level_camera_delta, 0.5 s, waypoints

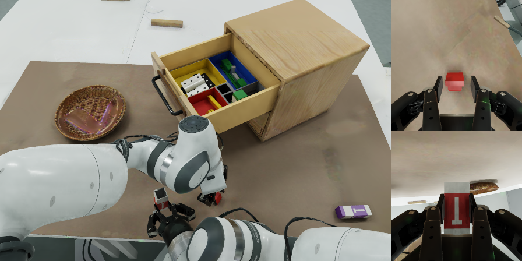R -99 753 257, -43 52 74, -90 -13 -43, 32. L 68 815 311, 21 97 -13, -54 0 -84, 48. Camera 862, 0 82 57, 100 0 0

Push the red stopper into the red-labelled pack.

R500500500500500500489 L509523497498500500499
